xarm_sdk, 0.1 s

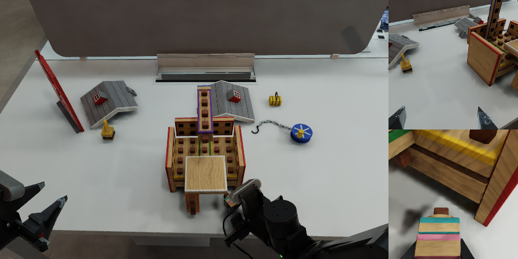R 317 -75 20, 70 51 -49, 59 -81 0, 31. L 246 297 216, 84 -45 -31, -47 -88 0, 60. Camera -1 -1 701, 64 4 -77, 2 -100 -3
right.set_servo_cartesian([316.8, -75.1, 20.2, -179.9, -60.7, 36.0])
right.set_gripper_position(297)
left.set_servo_cartesian([245.8, 296.7, 215.6, -179.8, -72.0, -28.5])
left.set_gripper_position(578)

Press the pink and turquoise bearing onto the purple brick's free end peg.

right.set_servo_cartesian([313.0, -75.5, 29.9, -179.5, -60.3, 35.3])
right.set_gripper_position(0)
left.set_servo_cartesian([247.9, 290.6, 217.3, -183.9, -71.6, -25.5])
left.set_gripper_position(584)
